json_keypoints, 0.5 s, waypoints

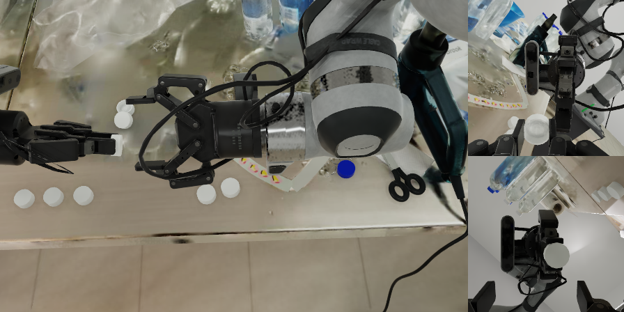R 306 185 180, 3 100 2, -69 3 -72, 87. L 313 228 149, -4 -98 -22, -71 -13 69, 29. Camera -17 8 700, 47 7 -88, -3 -99 -10
{"right": {"points": [302.1, 65.4, 177.9, 342.6, 183.6, 218.6, 269.1, 187.2, 141.5]}, "left": {"points": [317.4, 344.8, 174.7, 295.4, 224.7, 165.5, 330.3, 230.8, 131.8]}}

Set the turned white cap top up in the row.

{"right": {"points": [303.5, 80.0, 169.5, 346.5, 198.0, 208.2, 271.3, 201.8, 131.9]}, "left": {"points": [307.6, 343.2, 169.5, 297.5, 223.4, 176.7, 312.1, 223.1, 162.0]}}
